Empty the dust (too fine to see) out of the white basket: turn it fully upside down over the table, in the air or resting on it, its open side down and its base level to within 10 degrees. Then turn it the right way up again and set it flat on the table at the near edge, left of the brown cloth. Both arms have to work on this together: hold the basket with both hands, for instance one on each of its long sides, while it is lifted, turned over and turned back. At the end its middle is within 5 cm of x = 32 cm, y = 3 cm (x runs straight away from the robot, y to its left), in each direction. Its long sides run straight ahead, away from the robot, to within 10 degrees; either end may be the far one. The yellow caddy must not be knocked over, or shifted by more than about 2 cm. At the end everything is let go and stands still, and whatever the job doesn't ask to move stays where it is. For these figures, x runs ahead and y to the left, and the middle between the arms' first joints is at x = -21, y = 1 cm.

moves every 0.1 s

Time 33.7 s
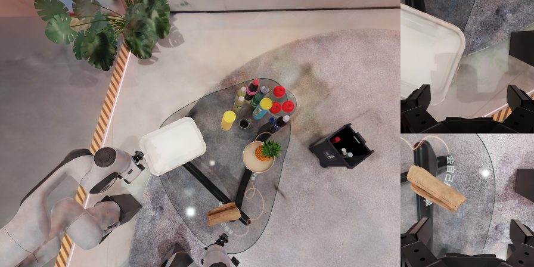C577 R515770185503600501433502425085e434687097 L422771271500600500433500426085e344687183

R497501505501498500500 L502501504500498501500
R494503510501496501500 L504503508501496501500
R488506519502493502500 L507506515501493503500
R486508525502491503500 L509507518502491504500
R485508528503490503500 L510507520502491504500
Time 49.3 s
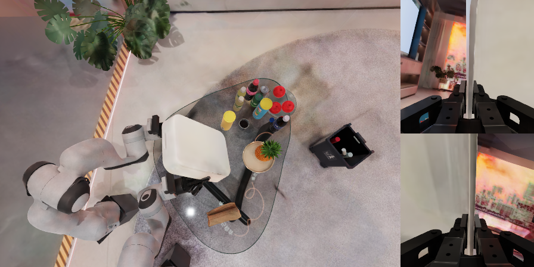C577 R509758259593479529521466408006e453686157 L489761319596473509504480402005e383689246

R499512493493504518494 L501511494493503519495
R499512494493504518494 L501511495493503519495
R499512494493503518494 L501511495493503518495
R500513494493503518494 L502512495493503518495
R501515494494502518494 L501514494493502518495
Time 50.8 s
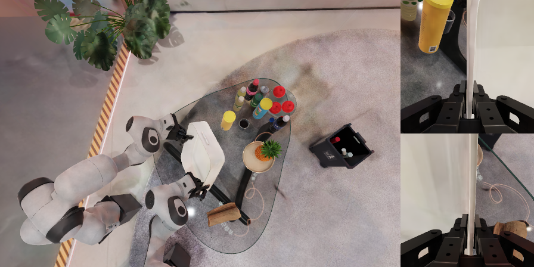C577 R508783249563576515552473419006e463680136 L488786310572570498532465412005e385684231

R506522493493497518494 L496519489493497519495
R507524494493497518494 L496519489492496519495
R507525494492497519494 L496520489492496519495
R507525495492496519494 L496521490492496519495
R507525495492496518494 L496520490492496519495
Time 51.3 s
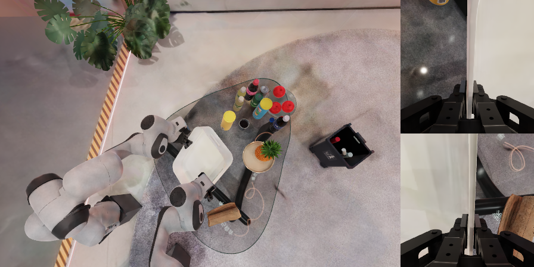C577 R510794246533594507564483425006e465681140 L486797305545589492549468419005e389686234

R507527494492496518494 L496520489492496519495
R506527494492496518494 L496522489492496518495
R506528494492496518494 L496522489491496518495
R507528494491496518494 L498522489491496518495
R506531494491497518494 L498524489491497519495
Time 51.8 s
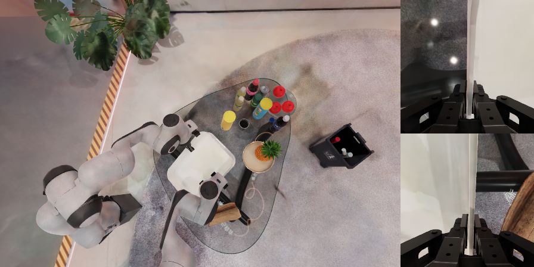C577 R512807242501600495571496430006e467685152 L484809299515597480563475426005e397692242

R506533494491497518494 L499526490491497519495
R505536494491497518494 L499529490491498518495
R505537494491497517494 L500530490491497517495
R503525496494498511494 L500518494495498511495
R502522497496499508494 L501515495496499508495
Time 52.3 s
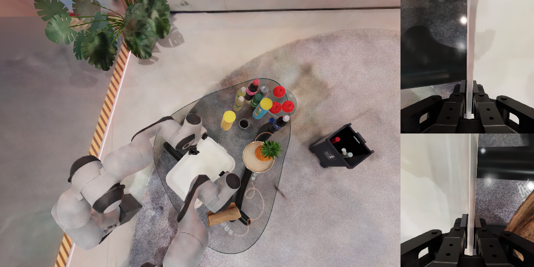C577 R514822239475595482573506432006e473694170 L484824295490594468570484430005e410704251

R500520496496499507494 L500513495496499507496
R501525495495499509494 L500518493495499508496
R504521497497499505494 L503514496497499505496
R501513498498500504494 L501506497498499504496
R500510498 L500503497498499503496
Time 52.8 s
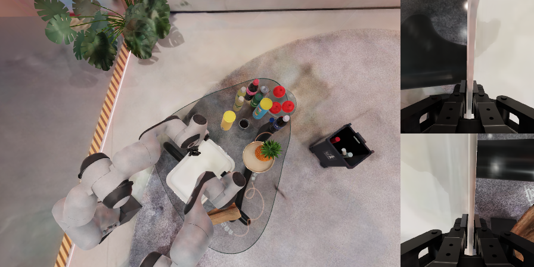C577 R514829238466591478572510432006e476700175 L484831294481591464572488431005e414711254

R501513497498499503494 L501507496498499503496
R502514497 L502508496
R501511498 L500504497499499502496
R500508498499499502494 L500501497
R500510498 L501503497
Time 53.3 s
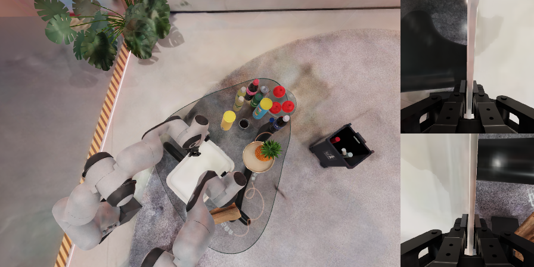C577 R514833237464590477572511432006e478702178 L484835293479590463572489432005e416714255

R501511498 L501505497
R501510498 L501505498
R501508498 L501503498
R502507498 L502501498
R501506498 L502500498
R501506498 L502500498
R501506498 L502500498
R501506498 L502500498
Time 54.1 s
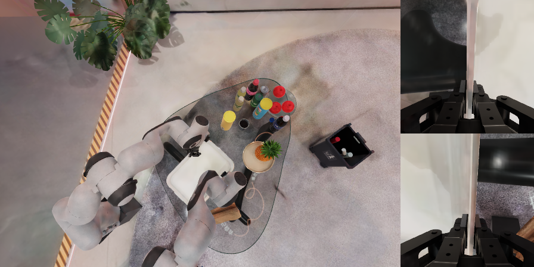C577 R514835237463590476573512432006e479703179 L484836293478590462572489432005e417715255

R501505499 L501500498
R501503499
R501502500
R501502499
R501502499
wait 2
R500501500500500499537 L500500499500500501537
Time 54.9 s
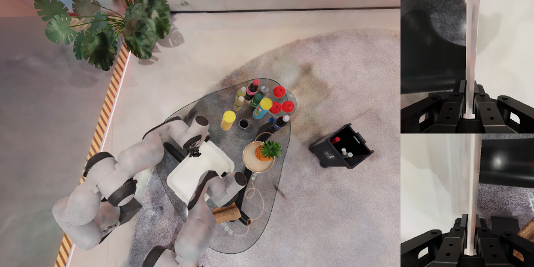C577 R515836237463590476573512433007e479704179 L484836293479590462573489432006e417715255

R500501500500500499537 L500499499500500501537
R500500500500501500535 L500499500500500501536
R497496502500501501526 L499499501500500501527
R499490502500501501525 L499493501500500501526
R499487500500501500516 L500489500500500500517
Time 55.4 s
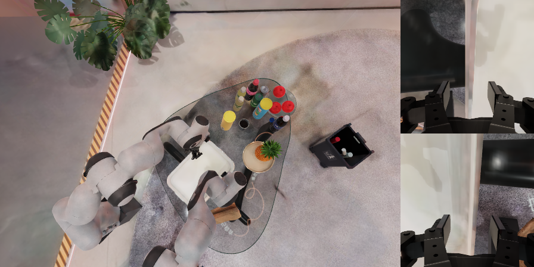C577 R515835237464590476573511432048e479703178 L484835293478590462572489432047e416714254

R500473499500500500523 L500474500500500500524
R499463499500500500517 L499462500500500500516
R499455499499500500531 L499455499500500501531
R499456499499500500521 L499456499500500501522
R499466499499500500514 L499467499500500501514
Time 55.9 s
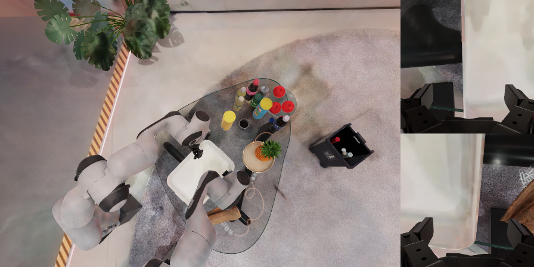C577 R515816237464590476573511432083e477696170 L484816293478590462572489432082e413707251

R500473499 L500474500500500500505
R500488498 L500487499
R500497499 L500496499
L499502500
hold
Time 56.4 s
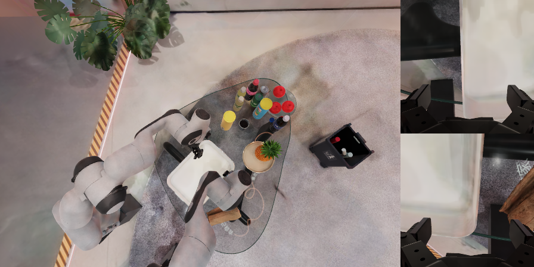C577 R515811237463590475573511432085e476694168 L484811293478590462572489432085e411705250

hold
hold
hold
hold
hold
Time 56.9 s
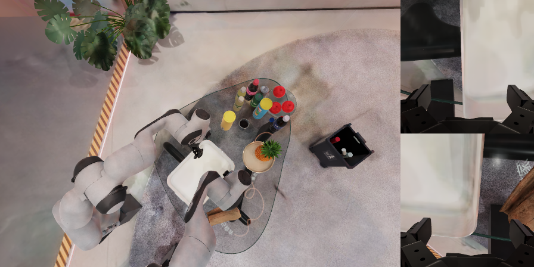C577 R515811237464590476573511432085e476694168 L484811293478590462572489432085e411705250

hold
hold
hold
hold
hold
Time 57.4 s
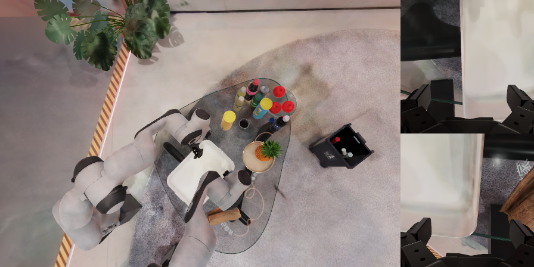C577 R515811237464590476573511432085e476694168 L484811293478590462572489432085e411705250

hold
hold
hold
hold
hold
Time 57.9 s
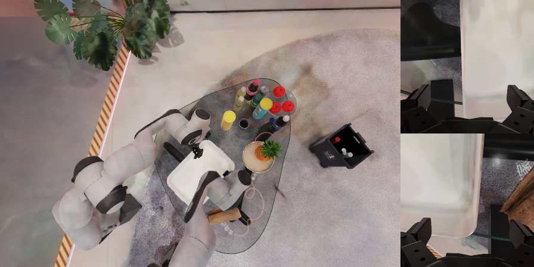C577 R515811237464590476573511432085e476694168 L484811293478590462572489432085e411705250

done
